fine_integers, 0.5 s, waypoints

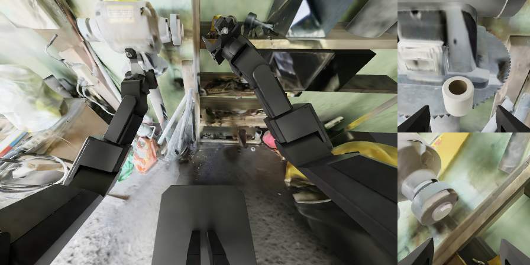R 704 -14 1016, 75 62 21, 36 -66 66, 53. L 698 261 866, 95 10 -29, 11 -99 0, 54. Base. Camera 217 26 1167, 51 0 -86, 0 -100 0
70388,-1388,101618,14686,12769,24141,5329,69799,26111,86645,-24706,-1354,-18335,5394,0,0,0

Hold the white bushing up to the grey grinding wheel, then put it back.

70372,-1459,101577,14817,12725,24090,5316,67398,25515,89645,-24523,-1299,-18556,5470,0,0,-8
